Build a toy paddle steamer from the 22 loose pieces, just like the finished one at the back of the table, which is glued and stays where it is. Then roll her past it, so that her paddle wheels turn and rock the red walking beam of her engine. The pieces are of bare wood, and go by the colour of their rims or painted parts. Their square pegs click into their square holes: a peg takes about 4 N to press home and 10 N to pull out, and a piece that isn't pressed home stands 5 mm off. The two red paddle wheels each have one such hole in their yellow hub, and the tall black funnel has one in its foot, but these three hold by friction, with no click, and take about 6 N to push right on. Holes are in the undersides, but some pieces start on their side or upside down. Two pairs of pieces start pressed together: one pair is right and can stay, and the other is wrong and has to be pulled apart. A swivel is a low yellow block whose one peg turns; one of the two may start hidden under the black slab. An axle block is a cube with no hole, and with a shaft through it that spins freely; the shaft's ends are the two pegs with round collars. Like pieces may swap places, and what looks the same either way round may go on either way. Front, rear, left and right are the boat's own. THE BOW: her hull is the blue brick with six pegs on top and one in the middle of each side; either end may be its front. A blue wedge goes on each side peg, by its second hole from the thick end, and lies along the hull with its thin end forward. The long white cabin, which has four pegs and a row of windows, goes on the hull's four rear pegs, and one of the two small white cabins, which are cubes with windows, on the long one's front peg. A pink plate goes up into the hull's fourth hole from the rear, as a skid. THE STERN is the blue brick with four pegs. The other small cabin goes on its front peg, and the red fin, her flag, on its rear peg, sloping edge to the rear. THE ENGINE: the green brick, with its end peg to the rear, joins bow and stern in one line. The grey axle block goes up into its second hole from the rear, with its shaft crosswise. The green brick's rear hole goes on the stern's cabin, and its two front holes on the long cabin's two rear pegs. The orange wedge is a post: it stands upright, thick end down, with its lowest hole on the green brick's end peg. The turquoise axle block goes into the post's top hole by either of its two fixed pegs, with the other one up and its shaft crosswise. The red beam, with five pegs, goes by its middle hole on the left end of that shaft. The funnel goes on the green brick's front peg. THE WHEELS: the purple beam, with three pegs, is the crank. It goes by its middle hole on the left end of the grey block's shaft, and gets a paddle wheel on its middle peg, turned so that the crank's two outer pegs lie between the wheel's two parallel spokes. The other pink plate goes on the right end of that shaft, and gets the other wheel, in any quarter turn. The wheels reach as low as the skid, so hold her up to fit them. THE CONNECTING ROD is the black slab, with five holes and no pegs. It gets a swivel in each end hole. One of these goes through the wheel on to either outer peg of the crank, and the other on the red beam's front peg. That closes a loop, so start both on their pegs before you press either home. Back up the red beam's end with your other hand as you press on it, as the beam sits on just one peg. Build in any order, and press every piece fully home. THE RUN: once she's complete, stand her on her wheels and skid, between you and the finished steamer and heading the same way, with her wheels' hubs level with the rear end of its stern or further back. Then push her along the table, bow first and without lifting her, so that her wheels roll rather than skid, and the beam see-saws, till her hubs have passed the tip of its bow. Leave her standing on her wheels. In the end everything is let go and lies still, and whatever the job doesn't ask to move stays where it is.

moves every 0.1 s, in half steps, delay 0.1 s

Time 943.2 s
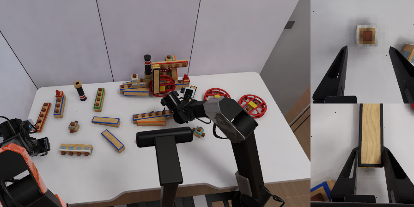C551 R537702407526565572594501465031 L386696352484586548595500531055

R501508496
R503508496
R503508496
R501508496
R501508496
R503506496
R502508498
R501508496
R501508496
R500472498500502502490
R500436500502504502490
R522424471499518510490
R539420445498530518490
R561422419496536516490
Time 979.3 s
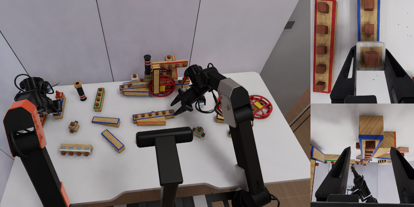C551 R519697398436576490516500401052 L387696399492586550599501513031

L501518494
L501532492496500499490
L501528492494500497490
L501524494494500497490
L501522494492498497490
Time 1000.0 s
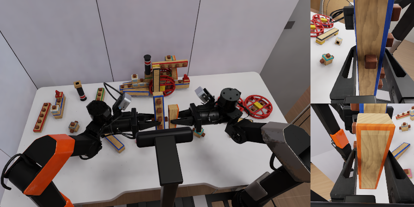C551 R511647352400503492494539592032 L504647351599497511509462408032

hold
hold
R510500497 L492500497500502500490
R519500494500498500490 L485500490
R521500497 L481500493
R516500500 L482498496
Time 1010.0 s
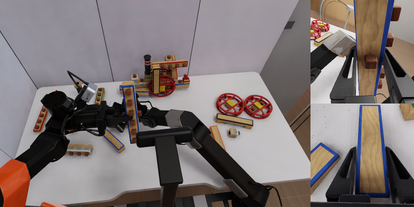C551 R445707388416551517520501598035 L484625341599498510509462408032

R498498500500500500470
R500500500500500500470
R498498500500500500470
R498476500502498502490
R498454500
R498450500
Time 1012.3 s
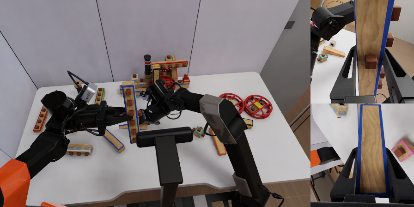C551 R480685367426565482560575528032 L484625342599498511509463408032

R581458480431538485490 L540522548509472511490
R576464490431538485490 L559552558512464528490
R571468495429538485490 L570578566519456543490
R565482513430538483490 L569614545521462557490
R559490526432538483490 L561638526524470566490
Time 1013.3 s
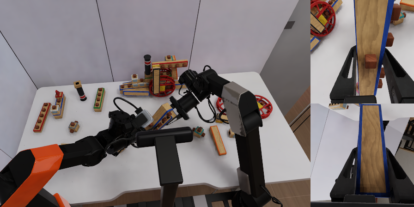C551 R506674367423551461558531425032 L499665359562543566560528425032

R497494494 L507510495
hold
hold
hold
hold
hold
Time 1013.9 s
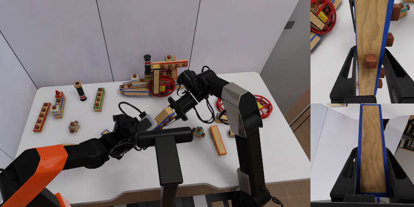C551 R505673365423550460559531425032 L500667358560544567559532426032

R495496495
R487494488
R489494489
R495496491
hold
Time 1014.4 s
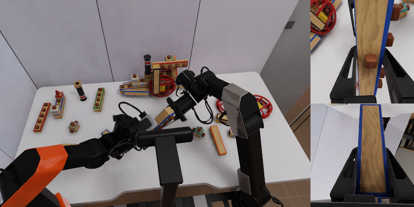C551 R504672364423550461558531425032 L500667358560544567559532426032

hold
hold
R498500498
R497498496
R495498493
R495498493
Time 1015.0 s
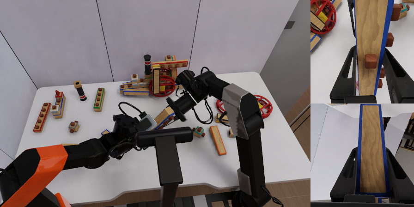C551 R503672364423550461558531425032 L500667358560544567559532426032

R497496496
R497496496
R497498496
R498498498
hold
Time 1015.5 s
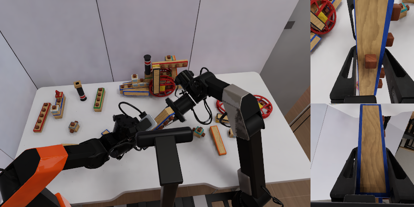C551 R503672363423550461558531425032 L500667358560544567559532426032

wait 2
R498500498
R497498496
R492492487500498500490 L500502500
R486488482 L502504502
R488488484
R490488485499494506490
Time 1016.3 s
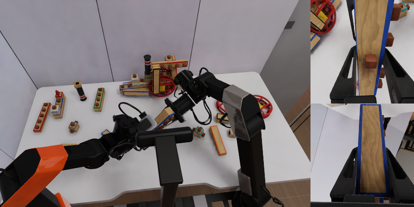C551 R502672362423552462558530424032 L500667358560544567559532426032

R492492487499496506490
R493496491
R493494491
R493494491
R495494491
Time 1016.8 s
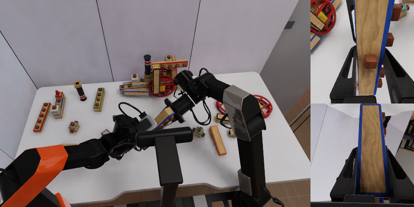C551 R501671362423551461558531425032 L500667358560544567559532426032

R495494491
R495496491
R495496491
R495494491
R495494491
R495494491
R499498496500498500490 L500498498500500500522
R502502500500500500490 L499498496500500500522
R502502502 L498500498500500500518
R505504509 L497502496
R505504511 L499502496
R505504511 L499502496
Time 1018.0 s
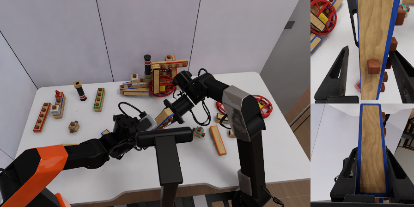C551 R501671360423550460559531426032 L500666359560543567559532426052

R505502511 L481490479
R505502509 L464480463
R503504506 L459470456
R501502504 L463464461
L477474475
L487486488
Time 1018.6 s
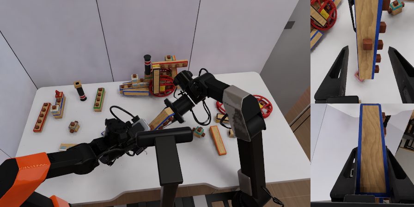C551 R501671361423550461558531425032 L495663352561544566558532426052

L492496497
L494502497
L496502497
L496502497
hold
hold
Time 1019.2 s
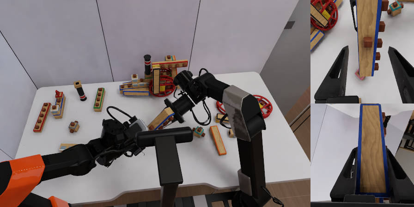C551 R501671361423551461558531425032 L494661351561543567559532426052

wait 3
R518482488 L498510500484492498500
R535466476 L498520500471486494500
R547450468 L494526497456474494500
R549444464 L485540492444462495500
R536456472 L477542489442454496500
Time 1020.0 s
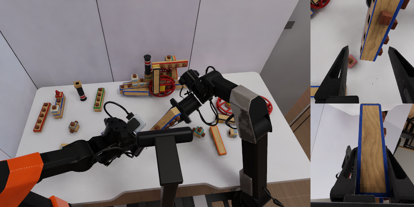C551 R508666358423551461559530425032 L491666349553557563571510431052

R520470482 L469540488441450500500
R507484491 L464538495443446503500
R503492494 L461538505447442503500
R500494498 L455544520451438506500
R500496498 L452548530451436508500
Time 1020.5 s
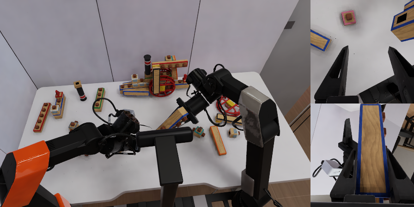C551 R512662355423551461558530425032 L481674347528584547595482476052

R500496498 L446552543453434508500
R500496498 L441556553453432508500
L434560554453430508500
L430560553455428508500
L435558546459436507500
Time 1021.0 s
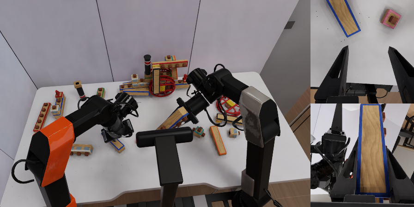C551 R512661354423551461558531425032 L467684355505598520591487541052

L441556537463442505500
L461558523475464503500
L480560514488484502500
L494540503494496501500
L498518502
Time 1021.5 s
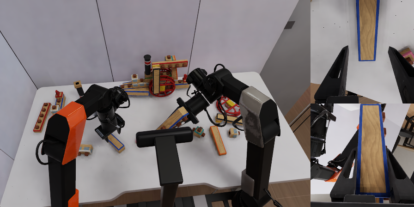C551 R512661354423551461558531425032 L457695361499600500572501569052

L501504504
L501504504
L501504504
L500504502
hold
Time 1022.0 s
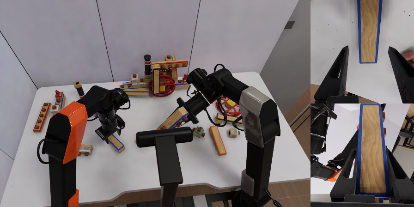C551 R512661354423551461558531425032 L457696361499600500572501570052

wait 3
L500512500
L500524500502500500500
L498530498
L498528498
L498528500
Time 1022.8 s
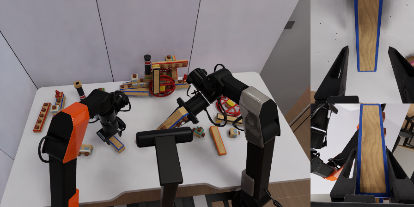C551 R512661354423551461558531425032 L457701361499600500572500570052

L498528498
L498528498
L498526498
L498516498
L498506498
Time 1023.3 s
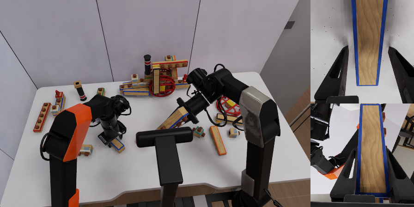C551 R512661354423551461558531425032 L457707361499600501572500570052

hold
hold
hold
L498500500500500500460
L498500500500500500460
L500500500500500500462
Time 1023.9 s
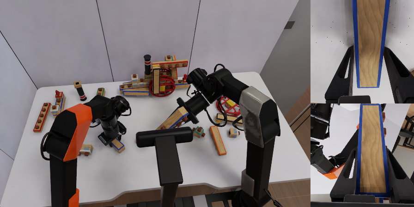C551 R512661354423551461558531425032 L457707361499600500572500570035

L500500500500500500470
L500500500500500500470
L500500500500500500470
L502480498
L504462499
L506456501
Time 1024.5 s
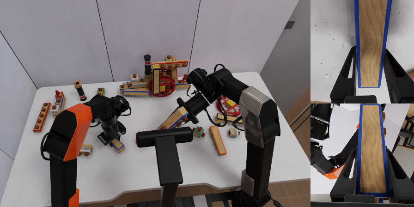C551 R512661354423551461558531425032 L456706361499600499572502570031

L504458503
L504474501
L504488501
L502494500
L502496500
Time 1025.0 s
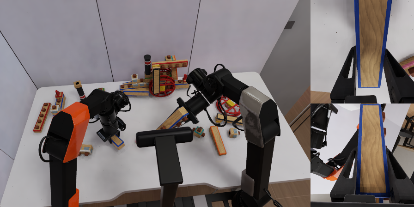C551 R512661354423551461558531425032 L457700361499600500572501569031

L502496500
hold
hold
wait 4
L503474504507488493490
L507450509512476485490
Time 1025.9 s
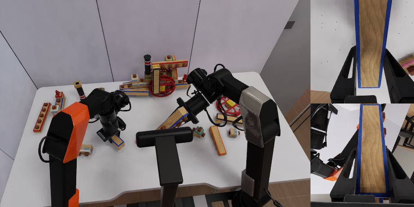C551 R512661354423551461558531425032 L457699361499600500570500571031

R490500503 L511408509521462475490
R481500508502502500490 L513380508529454465490
R449496518506504503490 L510358497532452458490
R422492524509506505490 L508348489530450454490
R392478522510506513490 L501348474529450449490
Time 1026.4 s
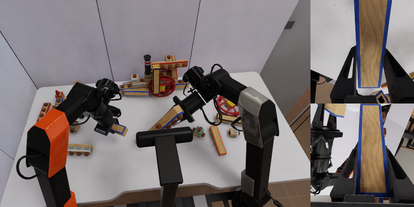C551 R506660357421551465555533423032 L461677362521596520536473589031

R375468518508508517490 L499352464527452445490
R376458506505508521490 L495360447526456441490
R385454497501506522490 L492366438526460437490
R414458491502504518490 L489384432522468440490
R435464491500502514490 L487398432519476446490
